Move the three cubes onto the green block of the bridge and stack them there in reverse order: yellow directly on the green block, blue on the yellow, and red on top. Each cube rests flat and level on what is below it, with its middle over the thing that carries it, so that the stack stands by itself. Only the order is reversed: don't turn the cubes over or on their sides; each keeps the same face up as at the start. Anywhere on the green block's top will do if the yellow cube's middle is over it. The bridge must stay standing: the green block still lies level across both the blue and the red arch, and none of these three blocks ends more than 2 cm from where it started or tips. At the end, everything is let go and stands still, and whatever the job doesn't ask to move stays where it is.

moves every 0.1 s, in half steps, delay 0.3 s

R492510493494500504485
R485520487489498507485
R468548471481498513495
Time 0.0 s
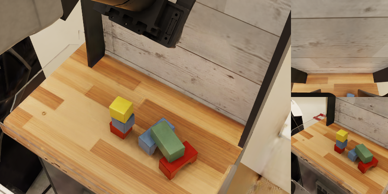C554 R503599352541568561582502443073

R455572460475496516505
R438604449468496520500
R427630436462494521500
R435626439460496523500
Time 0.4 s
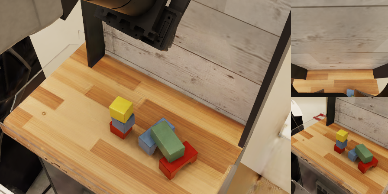C554 R500602349538573557583502444058

R446608444462498521500
R465580459469500518500
R472568468471500516500
R482554475475502512500
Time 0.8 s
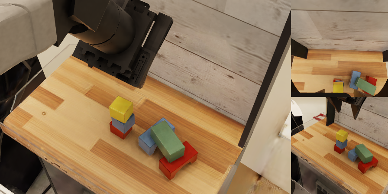C554 R490617341527585546585501448057

R484544479481502509500
R487536481485502507500
R489536481485502507500
R489534481485502507500
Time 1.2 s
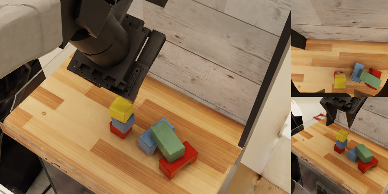C554 R488621340523589540586501448057

R489534481485502507500
R491530483488502505500
R495520490492502501500
R498508494
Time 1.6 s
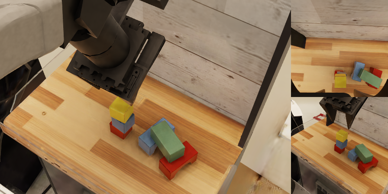C554 R488623338522590538585501448057

hold
hold
hold
hold
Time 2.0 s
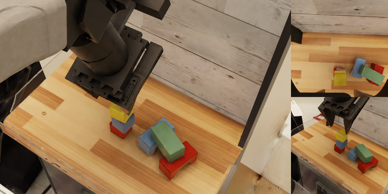C554 R487625337521591534585500447057

R502506504
R505514508
R511528515
R514534521502498500500
R513538517
R511536511
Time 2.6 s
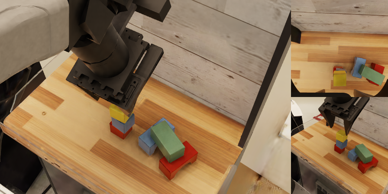C554 R488628338521592534585500447057

R508528507
R504520504
R504508504
R504502506
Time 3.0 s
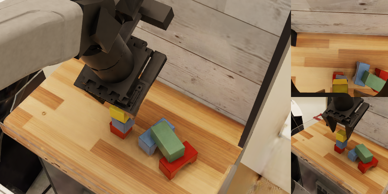C554 R489634340521592533585500447057

R504498506
R506498506
R506498506
R504498506
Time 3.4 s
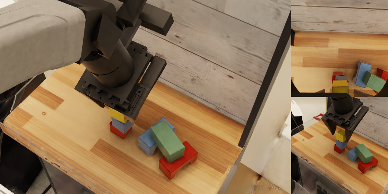C554 R488635340521592533585500447057

R504498504
R502500502
R502500502
hold
hold
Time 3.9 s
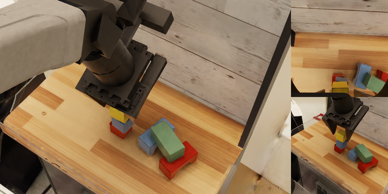C554 R489635340521592534585499448057

hold
R500500500500500502460
R500500500500500502460
R500500500500500500460
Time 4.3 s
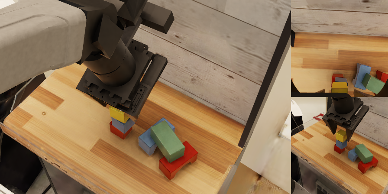C554 R489635340521592534586499448057

R500498500500500500474
R500498500500500500474
R500498500500500500474
R502482502504500496490
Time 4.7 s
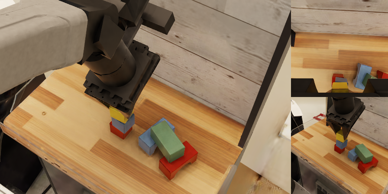C554 R489635340521592534586500448026

R504466504508500495490
R510448497508510495490
R519430491508520495490
R544430479510536495490
R561440469511550493490
R572460448506558494490
R575470440502558494490
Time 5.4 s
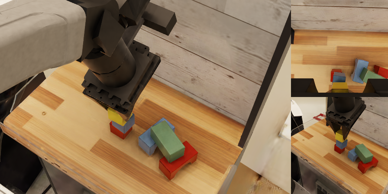C554 R490631337521592532582501443026

R564470451503552492490
R549470466503544492490
R531472486503530492490
R522472498505518492490
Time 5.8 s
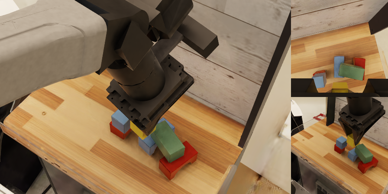C554 R500630327528593523562501422026

R516474503503510492490
R514476503503508492490
R514478503503508492490
R514478503503508492490
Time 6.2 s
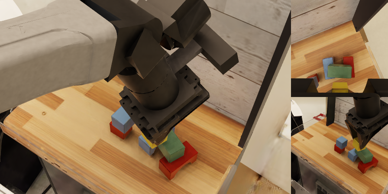C554 R502629325530593521555501416026

R512482503503506492490
R506488500502504494490
R502492498
R500494500
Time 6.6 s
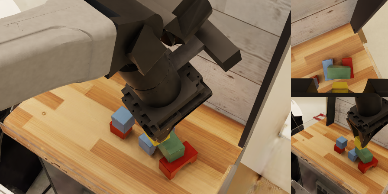C554 R504627326533592520552500415026

R500494500
hold
hold
hold
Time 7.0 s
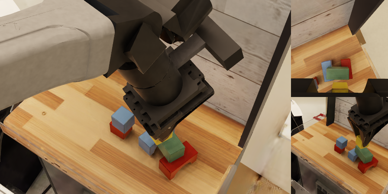C554 R504626325534592520551500414026

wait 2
R506508506
R511516511
R517528517500502502490
R519544520
R513554515494502506490
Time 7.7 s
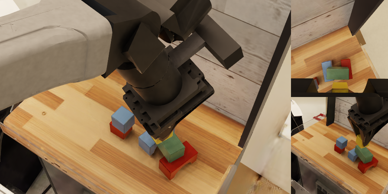C554 R505626326536591522551500414026

R508554507493502508490
R498550498493502508490
R491550491491502509490
R487546489491502509490
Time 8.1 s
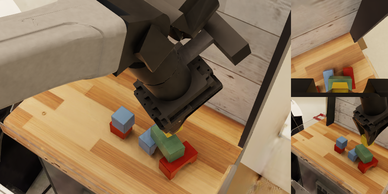C554 R509629330538590524551501414026

R489540489491502507490
R489536489491500507490
R489534489491500507490
R489534491491500507490
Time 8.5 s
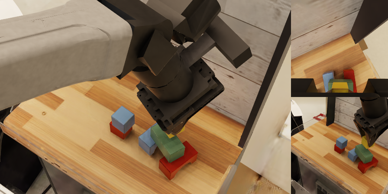C554 R509631331538590523550501414026

R489534489491500507490
R491528491493500508490
R494516496
R498506500
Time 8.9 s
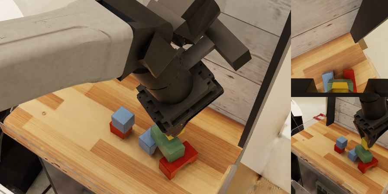C554 R509633330536591521550500413026

hold
hold
R498500500500500500533
R498500502500500500533
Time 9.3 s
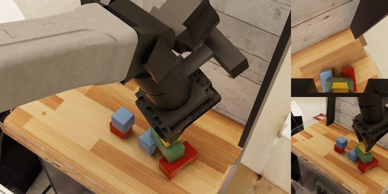C554 R508635329535592520550500413026

R500500502500500500530
R500498500500500500509
R498490500
R498482500
R494462498500484500500
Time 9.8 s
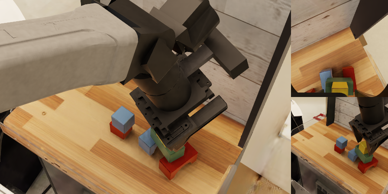C554 R508635329535592520550500413059

R494438498502468498500
R495422510506444494500
R497414518513424493500
R484424523515406493500
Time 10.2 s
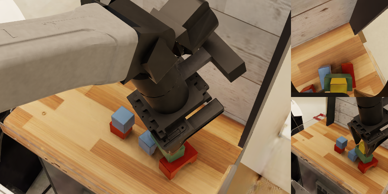C554 R506635326530594516553497415059

R472436526512394495500
R455448535512382495500
R446454544514374495500
R446466548518370495500
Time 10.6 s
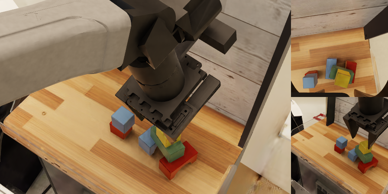C554 R503627327520594527581500441059

R448474550520368496500
R456488545518370495500
R461502543518372497500
R471516540516382497500
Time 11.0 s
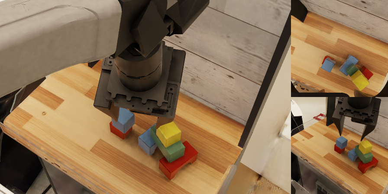C554 R494625330497594534600505496059

R477520538518390497500
R483514533516406497500
R488508525516420497500
R494498524514446497500
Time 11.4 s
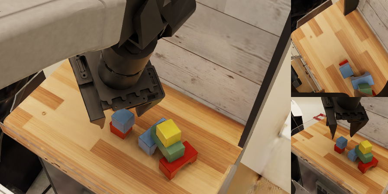C554 R488630333475593529586507551059

R498490522514466497500
R498486520512480499500
R497484518510486501500
R497484516508490501500
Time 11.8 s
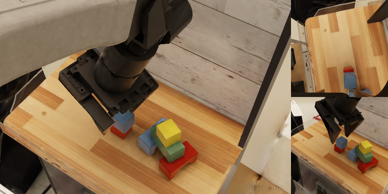C554 R487633334468592523567504574059

R497484516508492501500
R499486514506496500500
R499490510
R500494506
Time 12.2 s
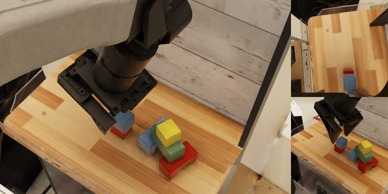C554 R487632335467591524564503577059

hold
hold
hold
hold
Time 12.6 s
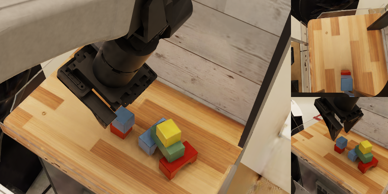C554 R487631337467591525563501577059

R504508504
R505514508
R509530513
R513542519
R509550515
R500554504
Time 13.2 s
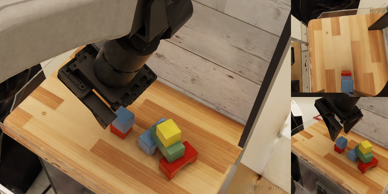C554 R488633338466591525563502578059

R493550491494500504500
R491542485494500504500
R491530485496502504500
R491522485
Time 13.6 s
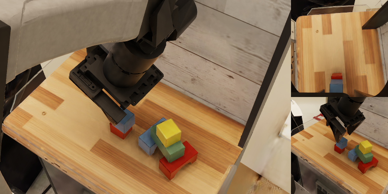C554 R490638342467591526562500578059

R491518485
R493516485
R493516487
R493516487
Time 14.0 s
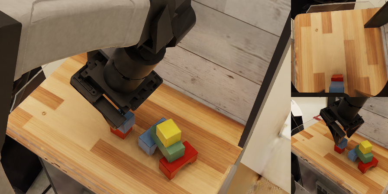C554 R490640341467591526562500578059

R495512490
R498506494
hold
hold
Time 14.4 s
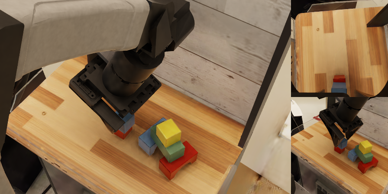C554 R489642340466591525562502578059

hold
hold
R500500500500500500460
R500500500500500500460
R500500500500500500460
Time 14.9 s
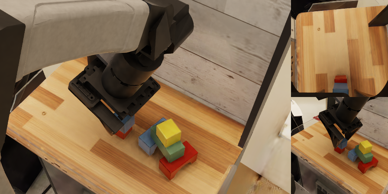C554 R489642340466591525562502578059

R500500500500500500475
R500500500500500500476
R500500500500500500476
hold
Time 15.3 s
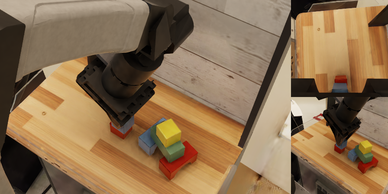C554 R489642340466591525563502578025

R500494502502500496490
R502488504506500494490
R504468502506500494490
R504450500506500496490
R504424504504516496490
R511402515506530494490
R515396519509554493490
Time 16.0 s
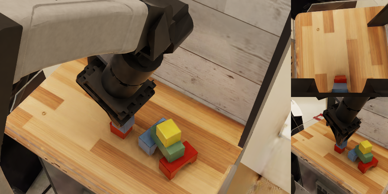C554 R488641339465591524563503578025

R513402513504572494490
R514416499500590498490
R519426491496602500490
R529438482496614498490
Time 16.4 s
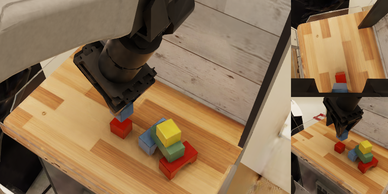C554 R489630340472590532577502563025

R540444479498622494490
R549456468498628494490
R556468454498632496490
R561482441496630498490
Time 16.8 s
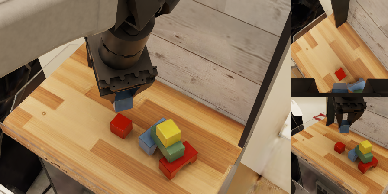C554 R490623339489591540598504519025

R559492434496626500490
R555492442496616498490
R548490450496608494490
R537488461498590494490
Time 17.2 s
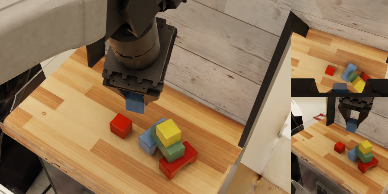C554 R498620333514592537591504458025

R531488468499578492490
R522488476501554492490
R515488483501534492490
R511488485498520494490
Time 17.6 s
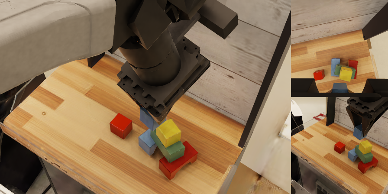C554 R503620328528593525563502422025

R511488487498512494490
R509488487498508494490
R509488487498506494490
R507488489498506494490
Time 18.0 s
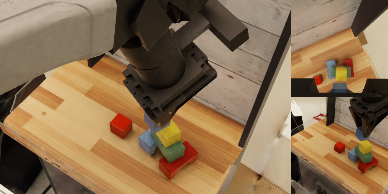C554 R504620327531592521553502415025

R505490492
R502492496
R502494500
R502496502
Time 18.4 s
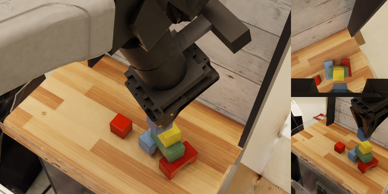C554 R505619326534592519550500414025

R502496502
R502496502
R502496502
R502496504
R502496504
R502496504
R502496504
R502496502
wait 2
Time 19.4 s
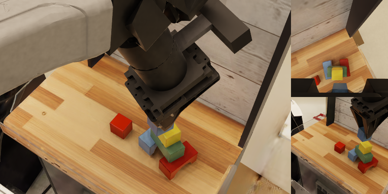C554 R505619326535592519550499413025

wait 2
R504508506
R509516511
R515528517
R518542522
R513554515498498506490
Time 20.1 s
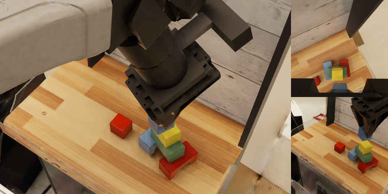C554 R506618326536591520550499413025

R503558508495498508490
R494558498493498509490
R489554493491498509490
R489546493493498509490
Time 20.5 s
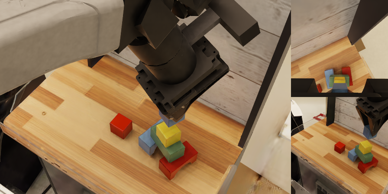C554 R510621330539589523550501413025

R489540493493498509490
R488536495493498508490
R488536495493498508490
R489536493493498508490
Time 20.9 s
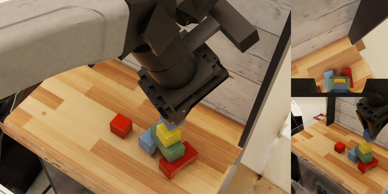C554 R510623330538590522550500413025

R489536493493498509490
R490528495493498508490
R494516500
R496506500
hold
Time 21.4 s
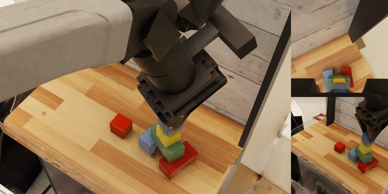C554 R509627329535591520550499413025

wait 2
R500500500500498500534
R500500500500500500534
R500500500500500500531
R500498500500500500510
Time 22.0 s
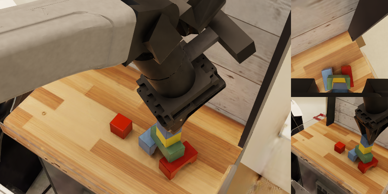C554 R509627329535592519550499413026

R498486500
R496474498
R492448495502484500500
R494422502504468496500
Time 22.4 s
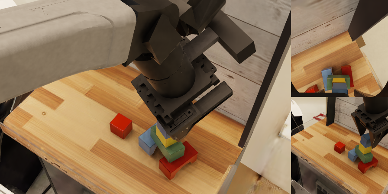C554 R509627329535592519550499413059

R489414517511442493500
R480418523513426491500
R457438531513408493500
R443454538510394495500
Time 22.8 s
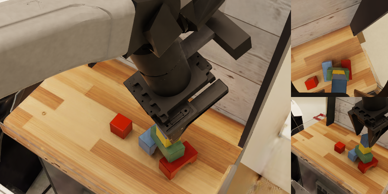C554 R506623327529594520560498420058

R436472543510382495500
R438484543512376495500
R449502538512372495500
R451520530512370497500
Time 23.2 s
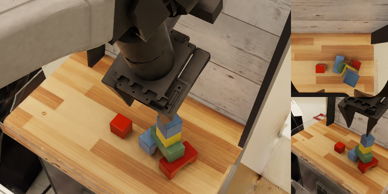C554 R498619330514594532590502457058

R456550525508372499500
R456574521506374500500
R465584515504382502500
R473580516508390501500
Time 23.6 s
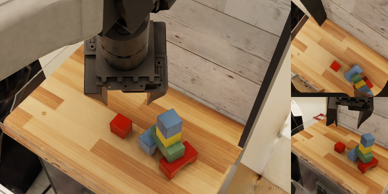C554 R491622335492592538598502518058

R485558515510408499500
R489538515510420499500
R495516514510446497500
R495504512508468499500
